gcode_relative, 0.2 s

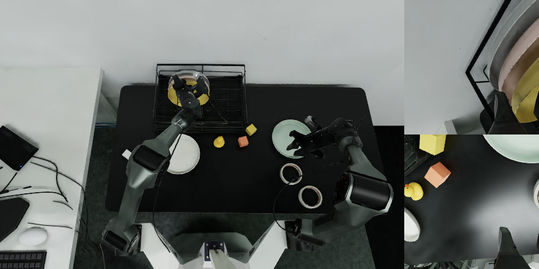R 293 -311 169, 1 39 -92, -56 -76 -33, 26. L 576 118 191, 78 26 -57, -46 -38 -80, 29. Camera 30 40 1094, 34 -1 -94, -3 -100 0

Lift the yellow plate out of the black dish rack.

T1 G91 G1 X-0.6 Y6.4 Z4.3 A0.1 B0.0 C1.8 S26.2
T2 G91 G1 X0.6 Y0.9 Z-0.9 A0.0 B0.0 C0.0 S29.3
